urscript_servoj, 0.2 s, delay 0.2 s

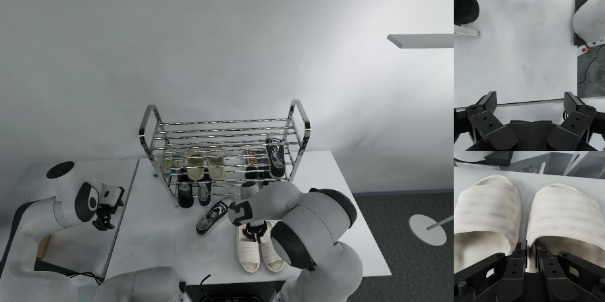R joints 66 10 -34 -151 17 127 141, 232 -137 58, -51 -14 -85, -18 98 -5, 9. L joints 10 -53 18 -151 13 99 67, 244 452 368, 1 -3 -100, -100 6 -1, 85. Camera -81 -4 1135, 65 1 -76, -1 -100 -2
servoj([1.1454, 0.1782, -0.5990, -2.6390, 0.3005, 2.2200, 2.4596]) # right
rq_move(229) # right
servoj([0.1689, -0.9254, 0.3128, -2.6353, 0.2214, 1.7258, 1.1696]) # left
rq_move(1) # left

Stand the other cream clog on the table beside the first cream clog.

servoj([1.1353, 0.2334, -0.5821, -2.6223, 0.3447, 2.2466, 2.4237]) # right
rq_move(255) # right
